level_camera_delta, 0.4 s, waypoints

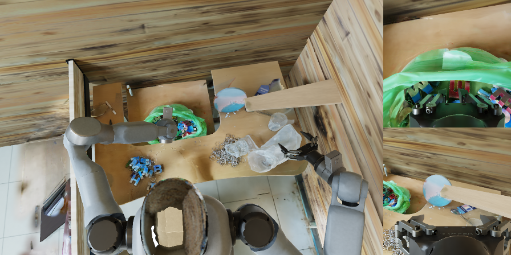R 387 991 329, -36 56 74, 89 -5 46, 103. L -125 1303 530, -4 87 49, 100 6 -3, 23. Camera 1345, 0 94 35, 100 0 0

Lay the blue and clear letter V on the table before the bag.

L531474443476498511525
